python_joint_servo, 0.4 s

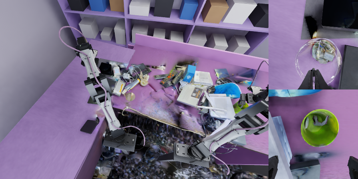R joints -44 122 115 -70 0 -40, 334 -551 132, 16 -16 -98, -8 -99 14, 88. L joints 36 122 125 -69 -1 31, 405 521 192, 33 25 -91, 12 -97 -22, 2. Camera -121 114 831, 52 10 -85, 18 -98 0
right.servo_j([-0.766, 2.132, 2.009, -1.229, 0.003, -0.694])
right.gripper.move(0.088)
left.servo_j([0.621, 2.127, 2.184, -1.208, -0.010, 0.540])
left.gripper.move(0.002)

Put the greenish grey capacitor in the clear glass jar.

right.gripper.move(0.090)
left.servo_j([0.628, 2.146, 2.148, -1.154, -0.007, 0.548])
left.gripper.move(0.000)
